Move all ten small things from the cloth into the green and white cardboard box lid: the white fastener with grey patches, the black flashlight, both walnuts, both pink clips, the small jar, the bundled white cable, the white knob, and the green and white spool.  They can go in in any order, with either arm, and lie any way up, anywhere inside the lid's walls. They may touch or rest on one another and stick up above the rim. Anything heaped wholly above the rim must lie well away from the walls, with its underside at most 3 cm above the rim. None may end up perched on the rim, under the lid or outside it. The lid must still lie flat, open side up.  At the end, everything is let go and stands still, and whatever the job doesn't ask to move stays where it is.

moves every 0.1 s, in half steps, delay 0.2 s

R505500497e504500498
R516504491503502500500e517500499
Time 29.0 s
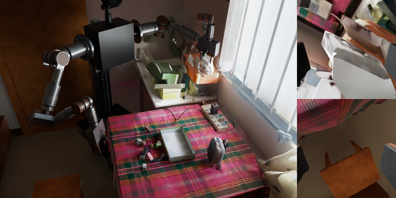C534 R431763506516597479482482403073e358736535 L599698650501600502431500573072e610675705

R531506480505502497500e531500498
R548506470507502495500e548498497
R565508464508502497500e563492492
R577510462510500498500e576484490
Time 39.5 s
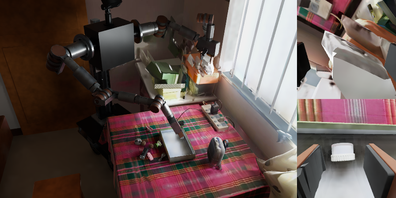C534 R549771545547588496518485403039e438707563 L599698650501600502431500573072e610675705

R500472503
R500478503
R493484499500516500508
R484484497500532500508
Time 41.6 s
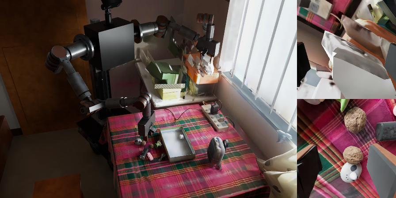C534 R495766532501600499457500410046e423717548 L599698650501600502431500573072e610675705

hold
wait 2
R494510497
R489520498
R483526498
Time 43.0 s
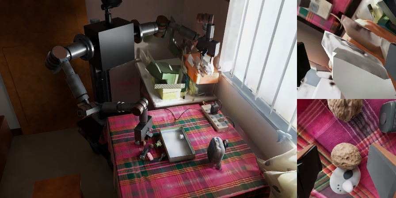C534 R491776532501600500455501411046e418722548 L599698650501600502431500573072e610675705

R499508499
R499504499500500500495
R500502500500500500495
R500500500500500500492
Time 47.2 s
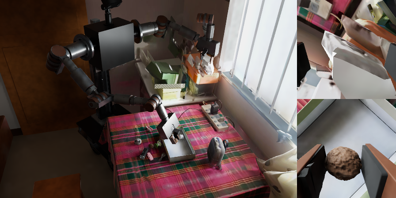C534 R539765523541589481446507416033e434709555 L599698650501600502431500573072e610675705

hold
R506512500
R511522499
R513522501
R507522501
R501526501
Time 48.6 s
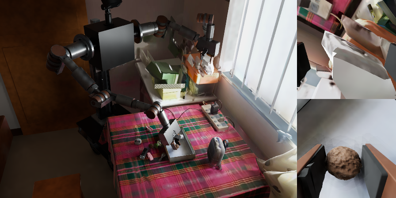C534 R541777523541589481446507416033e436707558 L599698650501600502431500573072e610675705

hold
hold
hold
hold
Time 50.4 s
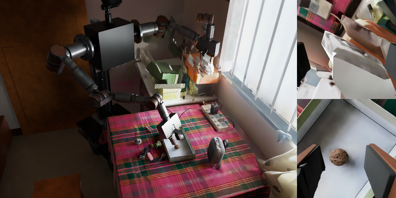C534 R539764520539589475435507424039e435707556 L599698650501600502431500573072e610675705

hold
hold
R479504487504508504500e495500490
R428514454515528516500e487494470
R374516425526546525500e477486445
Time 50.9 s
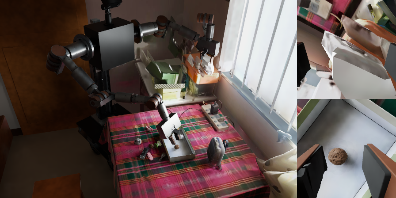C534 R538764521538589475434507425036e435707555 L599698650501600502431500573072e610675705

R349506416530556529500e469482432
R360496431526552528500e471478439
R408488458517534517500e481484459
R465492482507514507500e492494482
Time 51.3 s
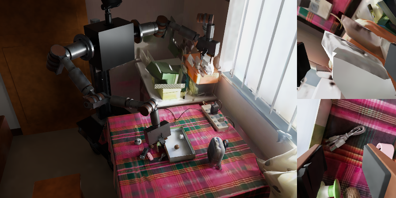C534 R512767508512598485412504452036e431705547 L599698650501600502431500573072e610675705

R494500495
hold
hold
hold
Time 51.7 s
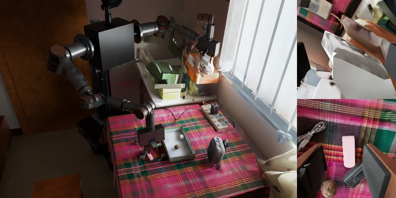C534 R503766504505599489407501462036e428703542 L599698650501600502431500573072e610675705

R496510496
R493522493
R493522493
R494526497
R499528499
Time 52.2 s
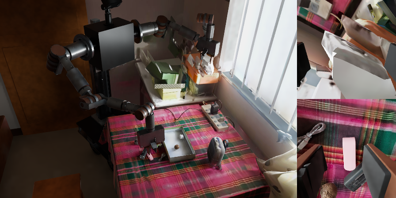C534 R503768503506599489407501462036e428703542 L599698650501600502431500573072e610675705

R500530500
R499528501
R499528501
R500524500
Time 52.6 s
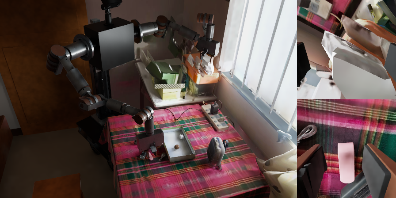C534 R502774502506599489407502463036e428705542 L599698650501600502431500573072e610675705

R500514500
R499508501
R500504500500500500495
R500502500500500500495
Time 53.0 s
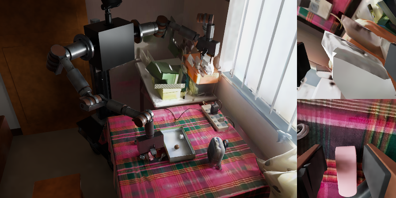C534 R502778502506599489407501463036e428705543 L599698650501600502431500573072e610675705

R500500500500500500492
R500500500500500500495
R500500500500500500492
R500498500499500499495
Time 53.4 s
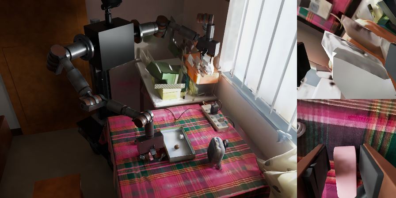C534 R502779503506599490407501463029e428705543 L599698650501600502431500573072e610675705

R500500500500500500492
R500502500500500500492
R501498501500500500492
R500500500500500500492
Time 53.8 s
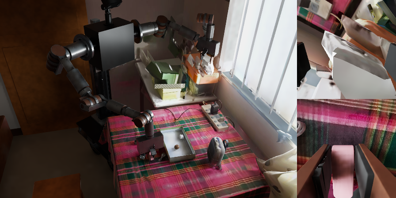C534 R502779503506599490407501463020e428706543 L599698650501600502431500573072e610675705

R500500500500500500495
R500500500500500500495
R500488500500500500506
R500476500
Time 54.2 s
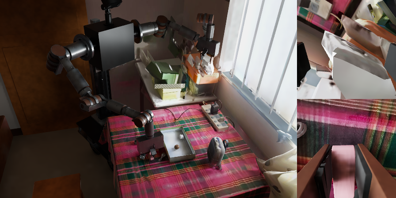C534 R502779503506599489407501463019e428706543 L599698650501600502431500573072e610675705

R501472499
R501472499
R500470500
R500470500
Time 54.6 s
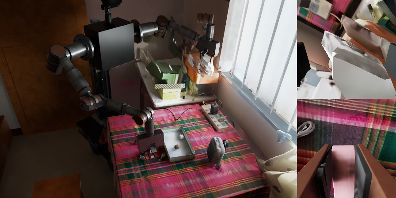C534 R502774503506599489407501462019e428705543 L599698650501600502431500573072e610675705

R501472499
R501474499
R506476505500514500500
R512478511500530500500
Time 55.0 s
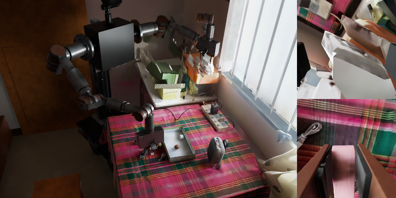C534 R502768503506599489407501462019e428704542 L599698650501600502431500573072e610675705

R510486507499520499500
R504496501
hold
hold
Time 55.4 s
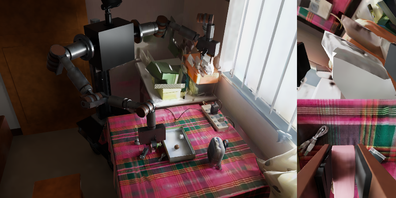C534 R504764504505599488403502475019e430702543 L599698650501600502431500573072e610675705

hold
R538504526494500492500e508510521
R623504594481502470500e527532569
R682490663479502452500e536546607
R647482653488500460500e528534592
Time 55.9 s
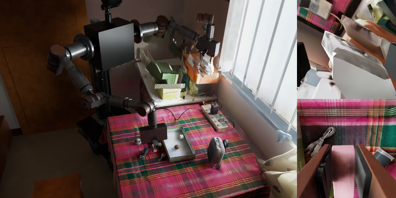C534 R511764508511598483403507477019e431703546 L599698650501600502431500573072e610675705

R561488576498498482500e511514542
R511498518
hold
hold
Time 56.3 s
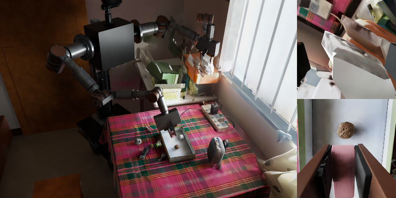C534 R535762531532591476407527476019e436709561 L599698650501600502431500573072e610675705

hold
R506510503
R512520508
R513522509
R512514508
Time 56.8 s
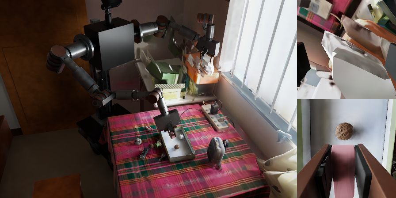C534 R535764531532592476407526476019e436709561 L599698650501600502431500573072e610675705

R507516504
R506524503
R506528503
R506528503
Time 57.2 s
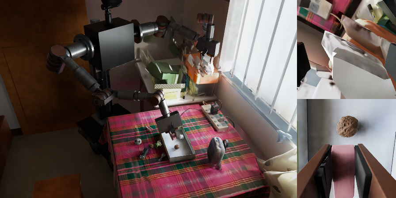C534 R537768532532592476407526476019e438708563 L599698650501600502431500573072e610675705

R506526503
R506518503
R504510501
R503506500
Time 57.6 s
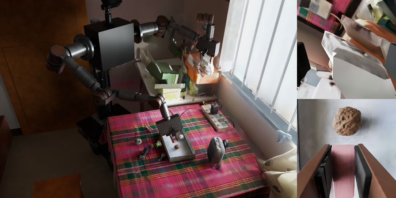C534 R539774532532592476407526476019e439707564 L599698650501600502431500573072e610675705

R500504500500500500514e500492492
R500502500500500500509e500494492
hold
hold
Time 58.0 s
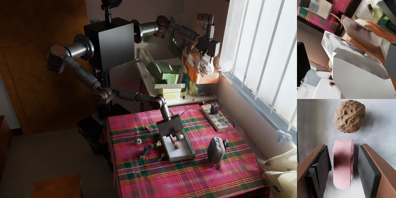C534 R539775533532592476407526476029e439706564 L599698650501600502431500573072e610675705

hold
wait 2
R497488500
R493476499
R494472497
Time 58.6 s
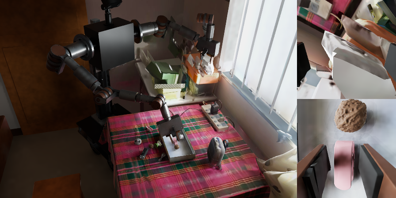C534 R539775533532592476407526475029e439706563 L599698650501600502431500573072e610675705

R494474497
R494474497
R493474496
R491474498
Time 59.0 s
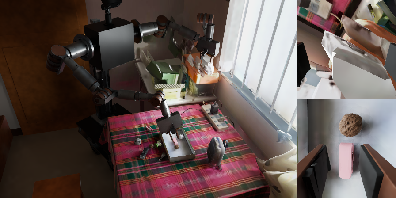C534 R538768532532591476407527475029e438706562 L599698650501600502431500573072e610675705

R494480497
R487486499500516500529
R479486500500530500529
R486490501499520501512e498496496
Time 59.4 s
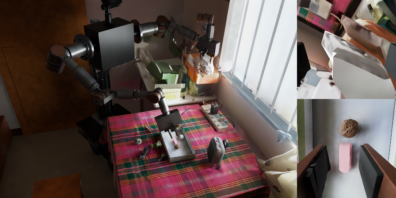C534 R536763532532591475406527478038e437707561 L599698650501600502431500573072e610675705

Re500494492
hold
hold
hold
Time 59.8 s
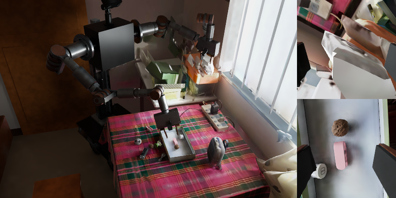C534 R534762532528592471404526489058e437707560 L599698650501600502431500573072e610675705

R492504500503502500500e494508497
R465510501510510504500e482520490
R428516500520520507500e469532480
R400520501526528513500e456544474
R378520504528530517500e449550473
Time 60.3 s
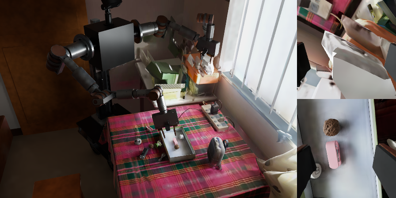C534 R528763532525594475403524495058e434710559 L599698650501600502431500573072e610675705

R369514509528530517500e442552472
R367510510525528517500e439550472
R377504511519522517500e443542476
R401500508512516513500e455532484
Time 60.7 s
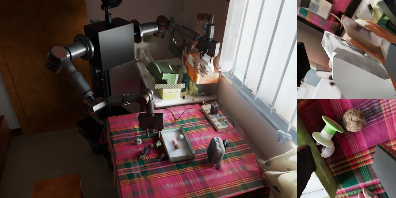C534 R502766534509599491403510521058e424719553 L599698650501600502431500573072e610675705

R439500505507510507500e471520490
R477502501e489508498
hold
hold
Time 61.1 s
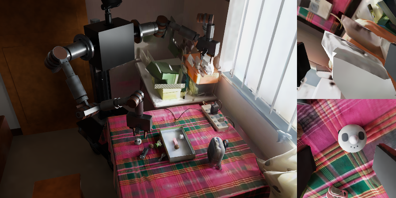C534 R485766536501600500405501531058e416725550 L599698650501600502431500573072e610675705

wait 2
R494510500500492500500
R489520501500484500500
R484524499499482501500
R484522499499484501500
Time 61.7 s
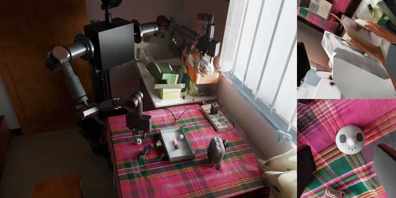C534 R484767536501600500404501528058e415726550 L599698650501600502431500573072e610675705

R492524500500492500500
R497528500
R500528500
R500528500
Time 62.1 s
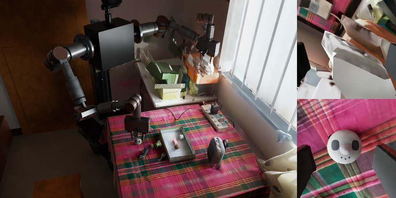C534 R482772536501600500402501520058e412728549 L599698650501600502431500573072e610675705

R499528501
R497524500
R497514500
R500508500
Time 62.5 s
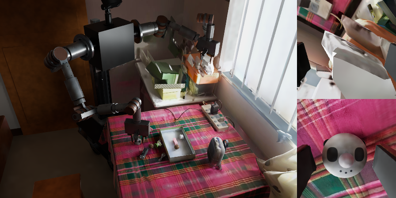C534 R482778536501600500402501519058e410730550 L599698650501600502431500573072e610675705

R500504500500500500495
R500502500500500500495
R500500500500500500492
R500500500500500500492
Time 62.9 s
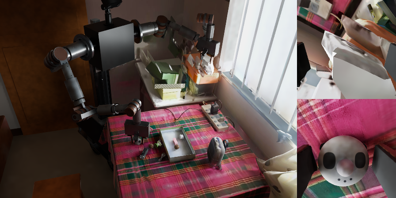C534 R482779536501600500402501520055e410730551 L599698650501600502431500573072e610675705

R500500500500500500492
R500500500500500500492
R500500500500500500492
R500500500500500500492
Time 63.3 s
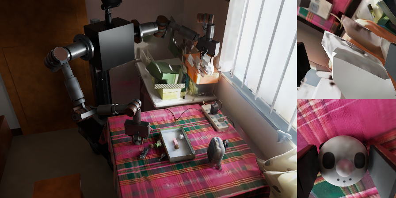C534 R482779536501600500402501520046e410731551 L599698650501600502431500573072e610675705

R500500500500500500495
R500500500500500500495
R500488500500500500506
R500476500
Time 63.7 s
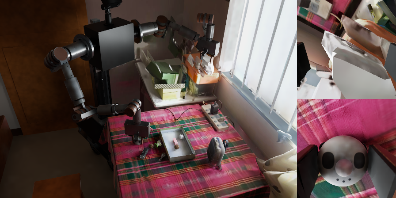C534 R482779536501600500402501520045e410730551 L599698650501600502431500573072e610675705

R500472500
R501472499
R503472500
R503480500
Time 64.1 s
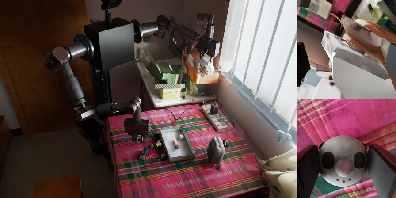C534 R481776536500600500402500519045e410730550 L599698650501600502431500573072e610675705

R500478500
R500474500
R501472499
R501470499
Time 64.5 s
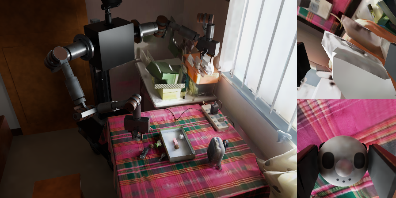C534 R482771537500600500402500519045e412728549 L599698650501600502431500573072e610675705

R501470501
R501480501
R508482497500484500500
R515480495500468500500
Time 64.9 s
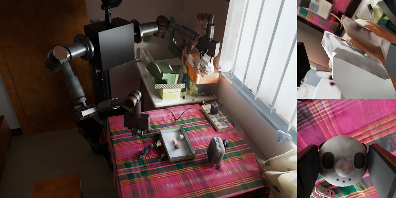C534 R482765536500600500402500519045e413726548 L599698650501600502431500573072e610675705

R511486497500480500500
R504496498
hold
hold
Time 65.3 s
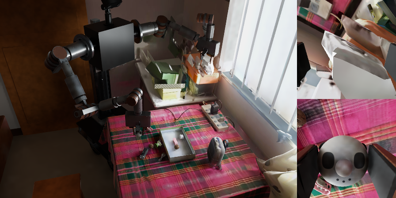C534 R484762536500600500400500505045e415723546 L599698650501600502431500573072e610675705

hold
R504500498499498499500e500500500
R519504493497492495500e503498500
R540508488497484489500e507494501
R559510483494478486500e511492502
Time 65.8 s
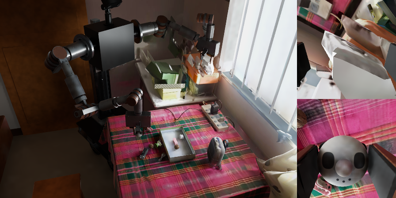C534 R485762535501600499400501504045e415722546 L599698650501600502431500573072e610675705

R575512476489474482500e514490502
R588510474486468477500e514488502
R593508471483464477500e514488502
R597504469477462477500e517486505
